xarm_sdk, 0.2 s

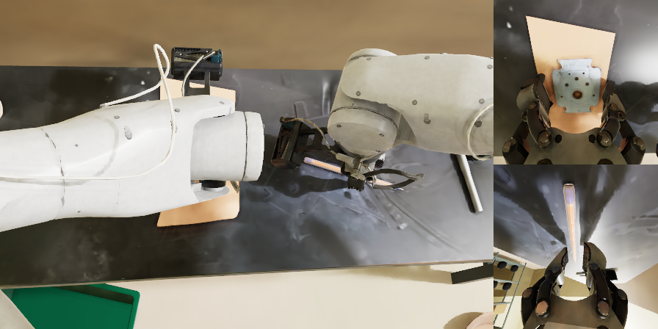R 375 -82 16, -8 -25 -96, 95 -31 0, 25. L 439 157 12, 39 0 -92, -1 -100 0, 88. Camera 142 212 844, 28 -14 -95, -5 -99 13
right.set_servo_cartesian([374.6, -81.5, 15.6, 179.9, 15.4, 71.9])
right.set_gripper_position(174)
left.set_servo_cartesian([438.7, 157.5, 11.9, -179.8, -22.9, -0.9])
left.set_gripper_position(623)

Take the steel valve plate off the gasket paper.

right.set_servo_cartesian([374.2, -80.8, 17.5, 180.0, 15.2, 72.0])
right.set_gripper_position(183)
left.set_servo_cartesian([438.2, 157.8, 11.3, -179.4, -23.2, -1.0])
left.set_gripper_position(441)
